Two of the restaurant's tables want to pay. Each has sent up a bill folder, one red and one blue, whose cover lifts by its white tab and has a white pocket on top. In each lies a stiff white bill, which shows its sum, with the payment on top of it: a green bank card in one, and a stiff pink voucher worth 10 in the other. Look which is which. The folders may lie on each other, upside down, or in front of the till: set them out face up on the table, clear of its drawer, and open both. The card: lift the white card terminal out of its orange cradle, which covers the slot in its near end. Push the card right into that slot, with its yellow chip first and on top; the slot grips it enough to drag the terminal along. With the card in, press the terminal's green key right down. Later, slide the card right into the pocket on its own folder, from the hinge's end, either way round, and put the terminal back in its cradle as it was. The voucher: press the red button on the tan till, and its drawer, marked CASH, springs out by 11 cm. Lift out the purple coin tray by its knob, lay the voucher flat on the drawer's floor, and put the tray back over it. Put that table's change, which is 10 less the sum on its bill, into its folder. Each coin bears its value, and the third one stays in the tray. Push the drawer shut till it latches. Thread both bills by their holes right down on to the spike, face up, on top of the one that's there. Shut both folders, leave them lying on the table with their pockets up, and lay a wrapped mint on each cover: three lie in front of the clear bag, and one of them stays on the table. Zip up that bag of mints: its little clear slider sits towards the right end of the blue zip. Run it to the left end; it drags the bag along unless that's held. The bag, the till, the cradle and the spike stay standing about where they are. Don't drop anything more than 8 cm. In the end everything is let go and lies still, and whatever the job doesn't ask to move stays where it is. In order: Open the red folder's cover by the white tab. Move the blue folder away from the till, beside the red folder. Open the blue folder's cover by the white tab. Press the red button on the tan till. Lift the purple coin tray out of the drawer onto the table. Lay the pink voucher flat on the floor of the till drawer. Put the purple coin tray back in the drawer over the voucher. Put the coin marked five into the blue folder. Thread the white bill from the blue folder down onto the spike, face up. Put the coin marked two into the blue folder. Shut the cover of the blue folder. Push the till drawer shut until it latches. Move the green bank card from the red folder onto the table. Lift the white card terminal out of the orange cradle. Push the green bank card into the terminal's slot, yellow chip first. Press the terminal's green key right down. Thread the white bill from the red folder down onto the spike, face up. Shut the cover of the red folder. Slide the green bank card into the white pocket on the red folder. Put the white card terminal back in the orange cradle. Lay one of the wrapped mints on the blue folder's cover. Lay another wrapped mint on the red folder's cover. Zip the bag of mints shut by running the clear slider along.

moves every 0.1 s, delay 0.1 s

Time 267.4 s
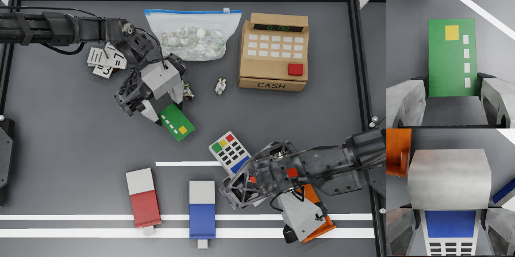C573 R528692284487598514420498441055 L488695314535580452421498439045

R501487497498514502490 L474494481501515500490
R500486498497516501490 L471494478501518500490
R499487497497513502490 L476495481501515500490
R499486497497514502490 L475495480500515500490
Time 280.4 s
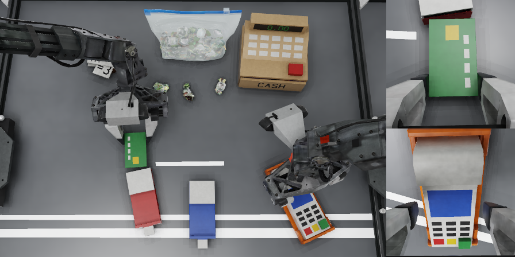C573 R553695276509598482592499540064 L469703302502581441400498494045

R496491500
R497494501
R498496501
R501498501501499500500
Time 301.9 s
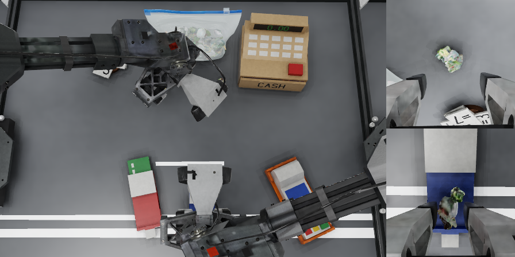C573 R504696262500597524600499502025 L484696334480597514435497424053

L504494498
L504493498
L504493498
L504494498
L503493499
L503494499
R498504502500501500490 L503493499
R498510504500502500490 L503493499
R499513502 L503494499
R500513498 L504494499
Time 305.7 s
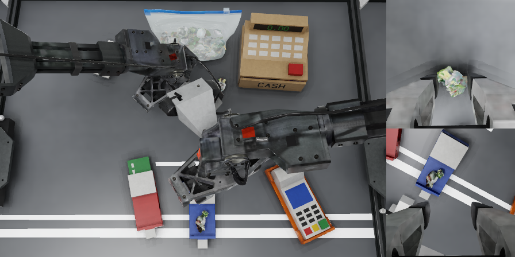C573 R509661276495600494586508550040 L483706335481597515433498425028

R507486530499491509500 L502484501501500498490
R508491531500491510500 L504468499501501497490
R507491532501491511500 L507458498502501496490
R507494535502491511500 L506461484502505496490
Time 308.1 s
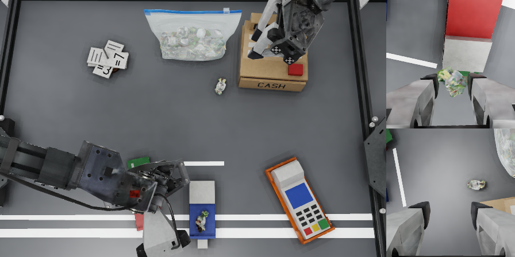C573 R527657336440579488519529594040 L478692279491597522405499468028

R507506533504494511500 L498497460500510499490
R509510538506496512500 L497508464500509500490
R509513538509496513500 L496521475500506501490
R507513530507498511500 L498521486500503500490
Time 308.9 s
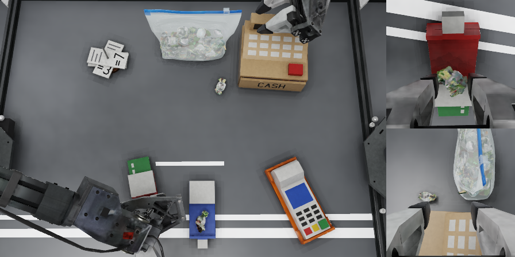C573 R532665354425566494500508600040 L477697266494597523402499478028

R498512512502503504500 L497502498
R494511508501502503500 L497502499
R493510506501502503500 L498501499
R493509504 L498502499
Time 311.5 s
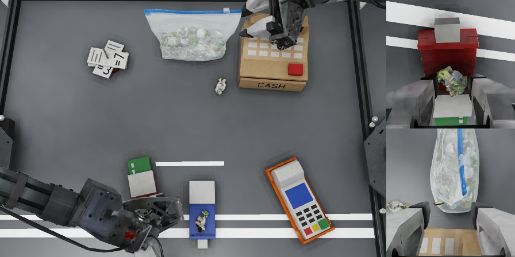C573 R524677359422562500500500600040 L476701267493597523402497479028

R491499504 L503498499500499498490
R495497504 L503498500500499498516
R497497504 L503498500500499499516
R497497504501501502460 L503499501500499499514
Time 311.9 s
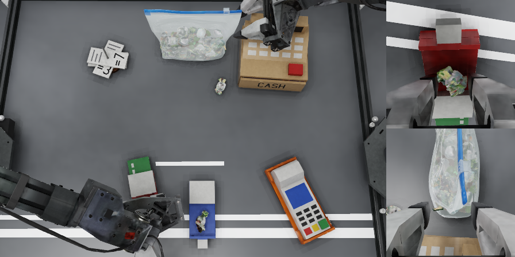C573 R522678360422562500500500600040 L476702267493597524402498479035

R497498504501501502460 L502498500
R497498504500501502473 L503499500
R498498503500501501491 L502498500
R498498503500501501492 L501498500
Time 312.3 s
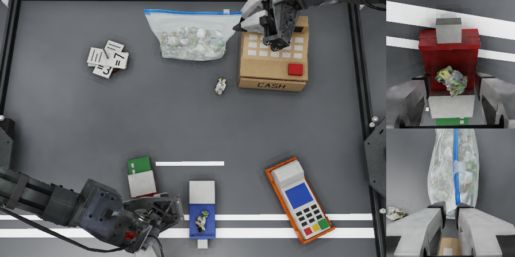C573 R522678360421562501500499600008 L476702267493597524402498480043

R498499503499501501493
R498498502500501501493 L503498500
R497498503 L502499500
R498498503 L502498500
R498498502 L502498500
R498499502 L502498499
R497498502 L503484501499498498500
R498497503 L505469502498498497500
R498498502 L506463502498498496500
R498498502 L511466515495494493500
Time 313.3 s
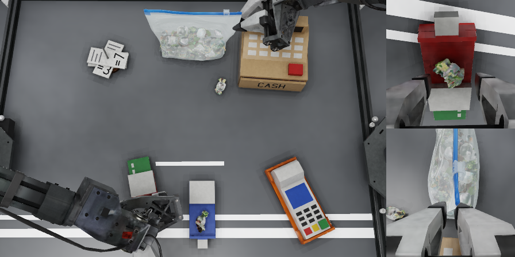C573 R522678360421562501500499600007 L475698267493597523402498479043

R498499502 L513473528493489490500
R498498502 L512479530493489491500
R498497503 L511483533493488491500
R498498503 L512484534492488490500
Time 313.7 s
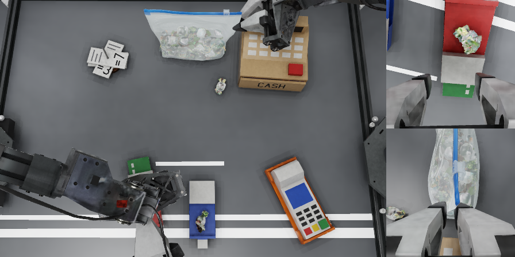C573 R522678360421562501500499600007 L479690275499599517405505469043

R498497503 L511485528493490491500
R498497503 L512485532493489490500
R498497503 L513484533492488489500
R498497503 L511485528493489490500
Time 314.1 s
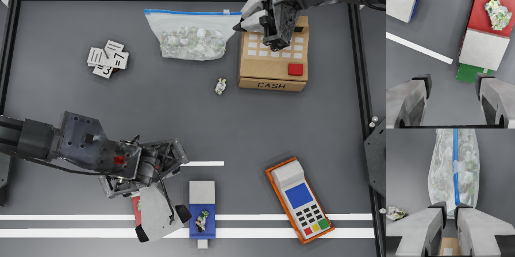C573 R522678360421562501500499600007 L482686284507599509410511457043

R498498502 L512485532493488490500
R498497503 L513484533492488489500
R498499502 L511485529493490490500
R498499502 L512482532493488490500
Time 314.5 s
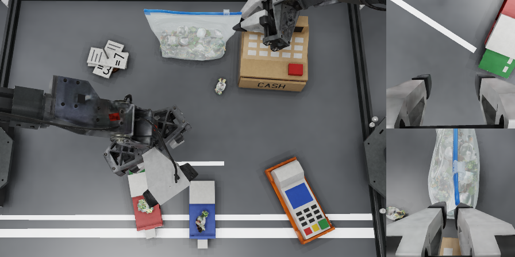C573 R522678360421562501500499600007 L486683295517599502418516445043

R498498502 L515481532492488489500
R498498503 L514482529493489489500
R498498502 L516482535493487488500
R498498502 L518481538492487487500
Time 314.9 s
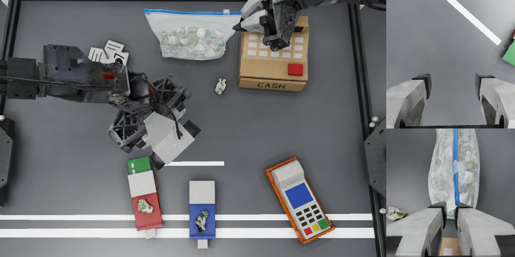C573 R522678360421562501500499600007 L489679304526597497427517434043

R498498502 L515483531494489490500
R498498502 L516482534493488489500
R498498502 L517481536492488488500
R498498502 L515484531494489490500
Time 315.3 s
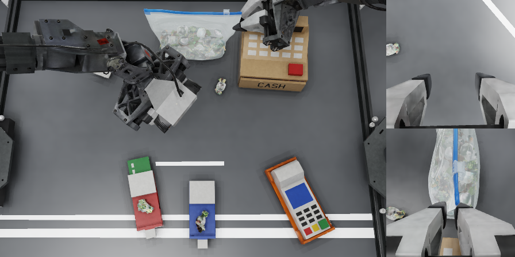C573 R522678360421562501500499600007 L493675314536593492438518424043

R498498502 L515484536493487490484
R498498502 L517483536493487489484
R497498502 L515485531494489490491
R497498502 L514484536494488489500
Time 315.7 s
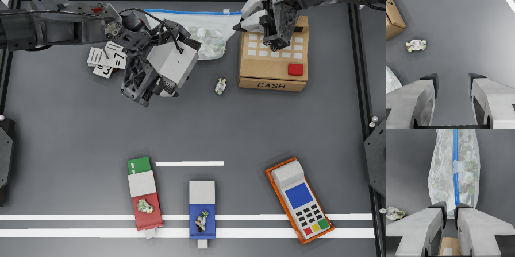C573 R522678360421562501500499600007 L496671325547588490450517415028

R498498502 L516482538492487488500
R498498502 L514483534493489490500
R498499502 L514483537493488490500
R498498502 L515482538493487488500
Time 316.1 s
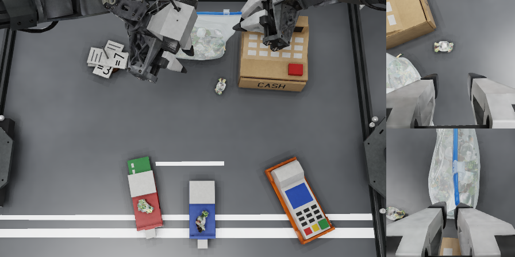C573 R522678360421562501500499600007 L500667335557582490463514408028

R498498503 L513483533494489490500
R498498502 L513482536494488490500
R498499502 L515480540493487488500
R498498502 L513482535494488489500
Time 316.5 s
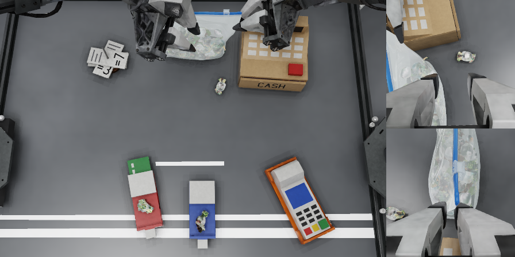C573 R522678360421562501500499600007 L504664345566575491476509403028

R498498502 L512483535494488490500
R498498502 L512484533495489490500
R498498502 L512484531495490491500
R498498503 L509485527496492492500
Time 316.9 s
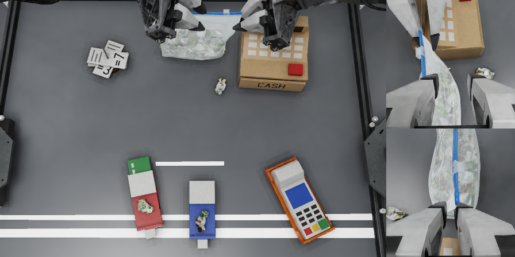C573 R522678360421562501500499600007 L507660355573568494488504401028

R498498503 L510491520498494494500
R498498502 L511496514499495495500
R498498502 L512498511499497496500
R498498502 L512496510500498496500
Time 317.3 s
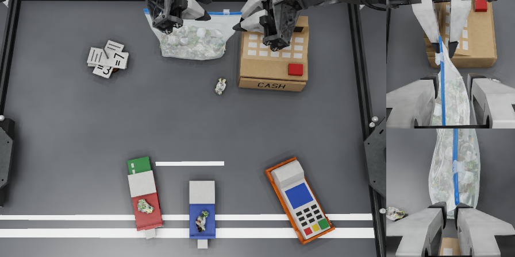C573 R522678360421562501500499600007 L509660359576564496494501400028

R498498503 L511497508500498497500
R498498502 L510496507500498497500
R498498502 L510495507500498497500
R498498502 L510496506500498497500
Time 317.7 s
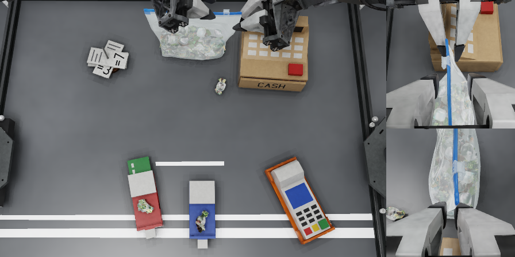C573 R522678360421562501500499600007 L512663361577564497496500400028

R498498502 L508493505500498497500
R498498502 L506492502500499497500
R498498502 L505491503
R498498502 L505490503
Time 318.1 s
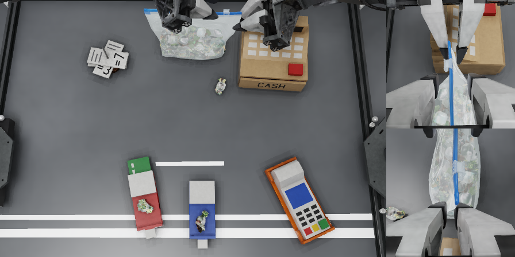C573 R522678360421562501501499600007 L513663362578563497497499400028

R498499501 L505492503
R498498502 L504492503
R498498501 L505491503
R498498501 L504491503
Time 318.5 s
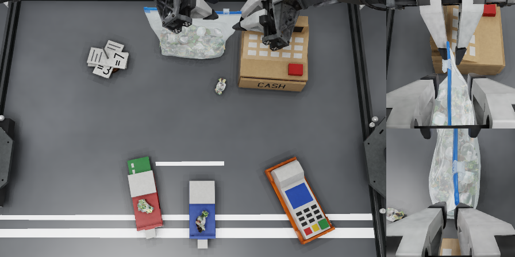C573 R522678360421562502501499600007 L513663362578563497497499400028

R498499501 L505492502
R498497501 L505491503
R499498501 L504491504
R498498501 L505491503
R499498502 L505490503
R499498501 L504490503
R499499501 L504491502
R499498501 L504492502
R499498501 L504492503
R498498501 L504491503
R499498501 L504491503
R498498501 L504491502
R499498501 L504491503
R499498501 L504492503
R498498501 L504491502
R498498501 L504492502
R499498501 L504492503
R499498501 L511495505
L517496507502499497500
R498498501 L516496505502499497500
R498498501 L514496504501499497500
R499498501 L513498503
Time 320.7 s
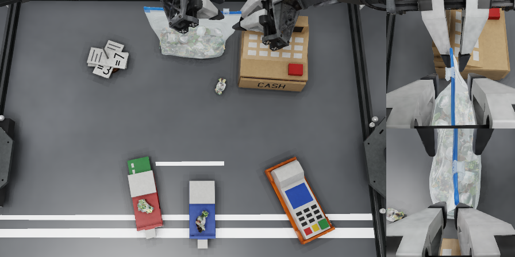C573 R522678360421561502501499600007 L516665362578563498497500400028

R499498501 L512498504500499497500
R499498501 L509498503
R499498501 L507498502
R499498501 L506498502
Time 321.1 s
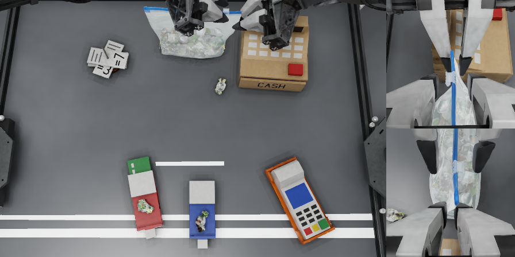C573 R522678360421561502501499600007 L518668363578562497497499400028

L505500502
L504500501500500499500
L504497500
L503495501
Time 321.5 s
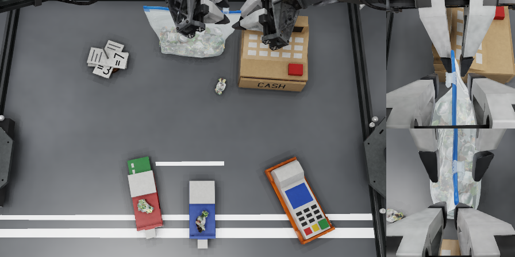C573 R521678361421561502501499600006 L519670363578562498497500400028

L503493501
L503494501
L503494501500499499472
L503493501500499498472
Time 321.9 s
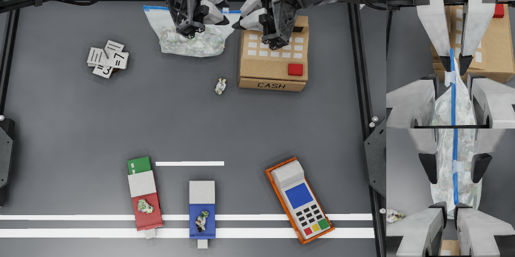C573 R521678361421561502501499600006 L519670363578563497497500400021

L503492501500499498485
L503492500500499498491
L503492500500500498491
L503492500500500498491
L503492500
L503492501
L504492500
L504493500
L503493501
L503493501
L504493500
L503493501
L503493501
L503493501
L503493501
L503494501
L503493501
R502498500 L497488503501499497491
R504497500 L492484504502499496491
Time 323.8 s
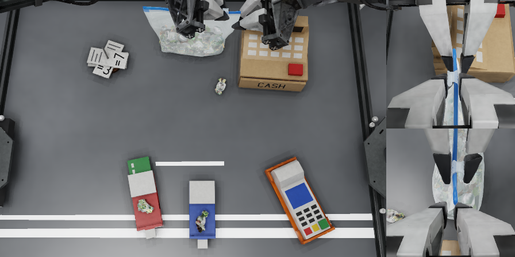C573 R521678360421561501501499600006 L519670363578563498497500400009

R505498500 L479486504501499497491
R506498500 L468488504
R508499502 L460491506
R513501506 L453493512
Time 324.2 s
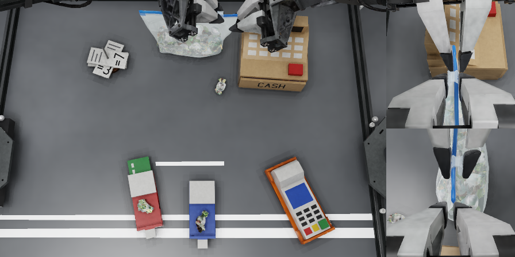C573 R520676358420560499498499600005 L515669360580561496495500400009

R514502509501503499496 L451496513501497501492
R510502504 L456494507
R506504502 L458496504
R507507502 L457497505
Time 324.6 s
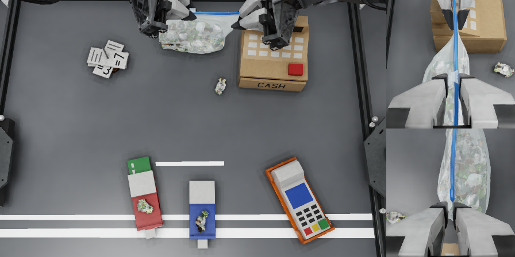C573 R520676359420560500499499600004 L501668361579561497496500400009

R512507508499502498496 L464498510
R517509513500504497496 L461500515500496501492
R520511515500504496496 L458501519500496501491
R521512515500504496497 L457501519500496502491
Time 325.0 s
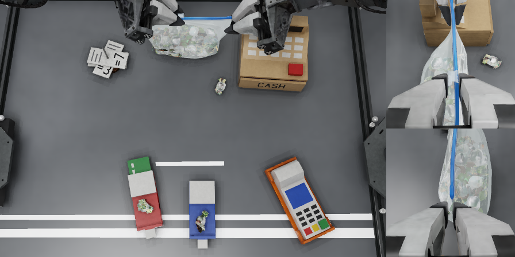C573 R517674356419558498497500600004 L497667358580560495494500400009

R521512517500505496497 L462502520500495502491
R514511508499503497497 L477498509
R508509501 L484496502
R508509501 L487497501
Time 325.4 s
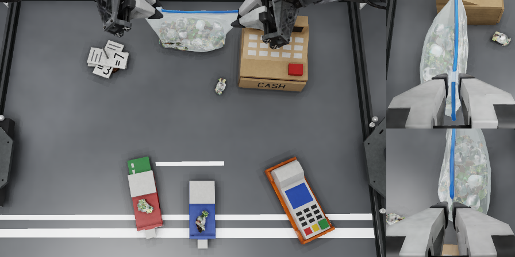C573 R521675360419559501500498600004 L485669364579562498497500400009

R508509501 L488496501
R508509501 L488496501
R508509501 L488497501
R508509501 L490497500
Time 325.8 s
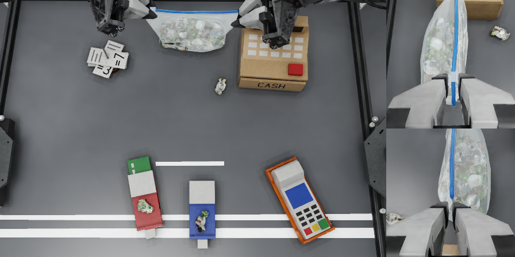C573 R521675360419559501500498600003 L482669364578562498497500400009

R508508501 L493496500
R508509501 L494497500
R508509501 L496499499
R508508502 L497499498
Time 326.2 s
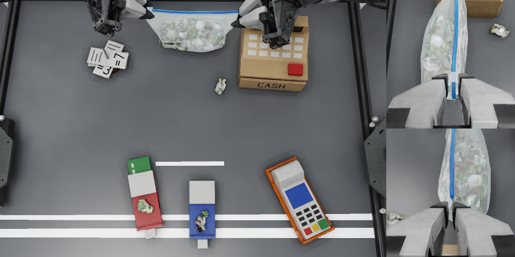C573 R521675360419559501500498600003 L481669364578562498497500400009

R508509501 L497500498
R507508501 L498498499
R507508501 L497499499
R508508501 L497498499
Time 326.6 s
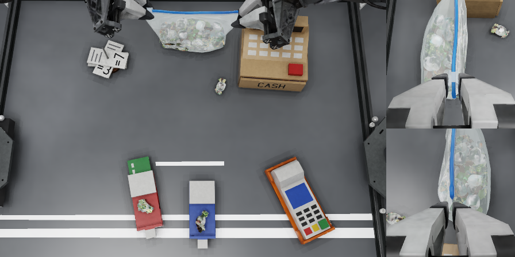C573 R521675360420560501499498600003 L481670363579562498498500400009

R508508501 L497498500
R508508502 L497499500
R508508502 L497499500
R507508501 L497499500
R507508501 L497499500
R508508501 L497499499
R508508501 L497499500
R508509501 L498499499
R507509501 L498499499
R508508502
R507508501 L498499500
R508508501 L499498500
R507508501
R507508502
R507508502 L496498501
R508509502 L494497501
R507508501 L491496503
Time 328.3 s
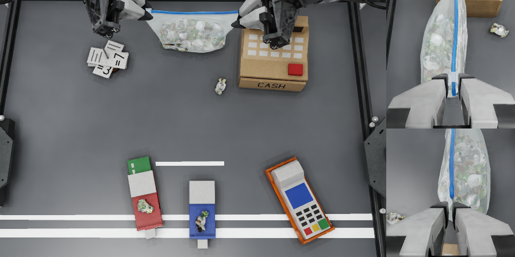C573 R521676360420559501499498600003 L480670363579562498498500400009

R507508501 L493496502
R508508502 L495497502
R509509504 L496497504
R509509503 L496500502
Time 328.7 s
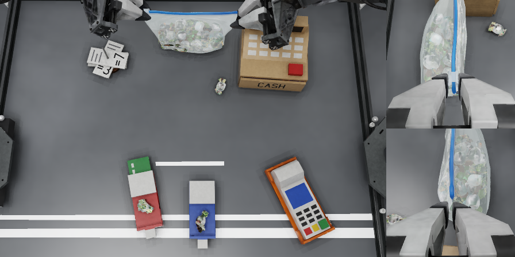C573 R520675359419559500499499600003 L479669362579561497497499400009

R510509503499502497497 L497501502500500500492
R510509503 L497501502
R509509503 L497501502
R509509503 L498500503
R510509504500502498497 L497500502
R509508503 L497501502
R510509503499502497497 L497500503
R509509504499502497497 L497501503
R510509503499502497497 L497501503
R510508504499502498497 L497501503
R509508504499502497497 L497501503
R510509503499502497497 L497500503
R509508503499502497497 L498500502
R510508504499502498497 L497501503
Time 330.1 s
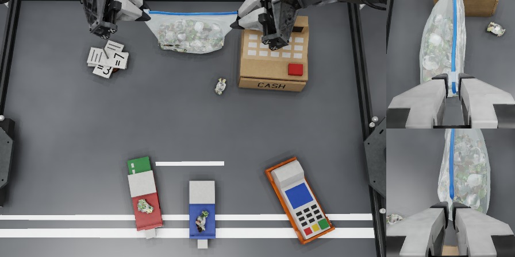C573 R520675359419559500499499600003 L479669362579561497497499400009

R510508504 L497501503
R510506501 L498499500
R511505498 L499497497
R510505495 L498499494
R509506493500501498497 L498499494
R507509497 L498503497
